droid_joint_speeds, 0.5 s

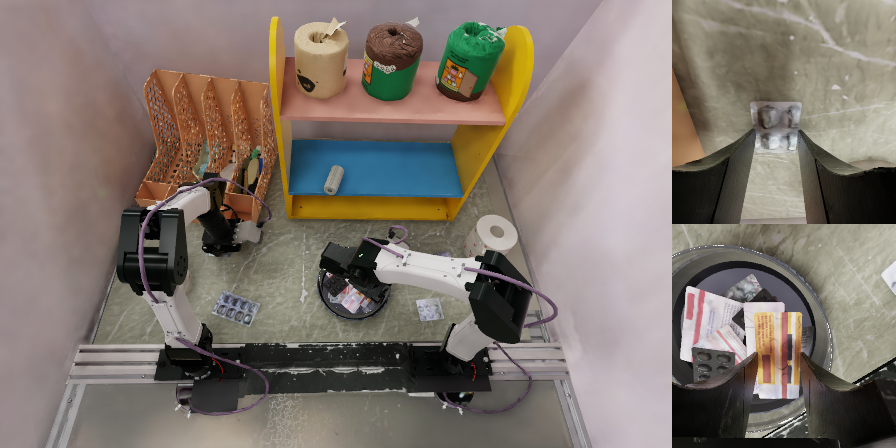R joints 60 92 61 -64 29 100, 173 -109 71, 40 -31 -87, -63 -77 -1, 39. L joints -3 105 66 -52 10 92, 312 300 16, -3 -16 -99, -100 7 2, 39. Camera -175 24 944, 52 -5 -85, -2 -100 4

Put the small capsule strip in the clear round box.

[0.00, -0.01, 0.01, -0.02, 0.00, 0.00, 0.40, -0.19, -0.16, 0.11, -0.24, 0.00, -0.20, 0.69]
